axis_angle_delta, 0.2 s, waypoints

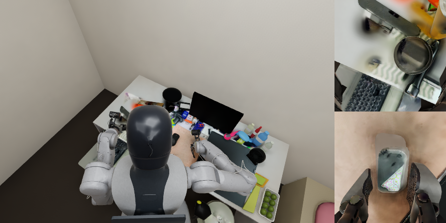R 356 -326 24, 45 1 -89, 1 -100 0, 44. L 458 241 216, 80 -12 -58, -16 -99 -2, 121. Camera -194 -49 1342, 55 -4 -83, -3 -100 2

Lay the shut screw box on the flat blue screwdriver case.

right position: -0.1 -0.1 -0.1; rotation: -0.84 0.33 -0.43 0.2; gripper: 4.5
